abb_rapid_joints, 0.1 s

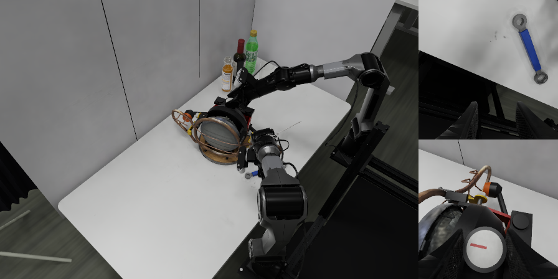R joints 35 100 -75 -16 21 19, 421 -32 229, 68 40 -62, 48 -88 -4, 42. L joints -49 81 -53 -12 60 -73, 150 83 154, -11 -24 -97, 54 -83 15, 37. Camera -79 637 1054, 41 -46 -79, -74 -67 0
T_ROB_R: MoveAbsJ [34.7,99.9,-75.1,-15.9,20.9,18.9], vmax, fine, tool0;
T_ROB_R: g_MoveTo 41.8;
T_ROB_L: MoveAbsJ [-48.8,81.3,-52.8,-12.4,59.5,-72.7], vmax, fine, tool0;
T_ROB_L: g_MoveTo 37.2;

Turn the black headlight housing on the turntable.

T_ROB_R: MoveAbsJ [41.0,99.8,-74.9,-43.3,29.0,53.5], vmax, fine, tool0;
T_ROB_R: g_MoveTo 25.0;
T_ROB_L: MoveAbsJ [-48.5,75.6,-52.8,-7.2,62.5,-69.2], vmax, fine, tool0;
T_ROB_L: g_MoveTo 38.4;
